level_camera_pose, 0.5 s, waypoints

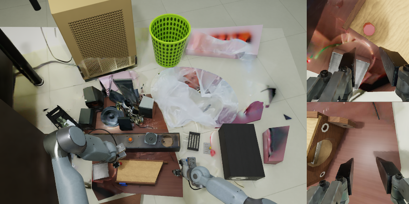R 118 1450 290, -36 90 25, 93 34 14, 34. L -255 1397 324, 0 100 1, 55 1 -84, 32. Camera 1528, -1 88 48, 100 2 0
R530862322464590525593534514034 L436849331500600501555501416032

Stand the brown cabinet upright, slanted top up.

R532864323451583525583536542035 L421854322499600502533503406032
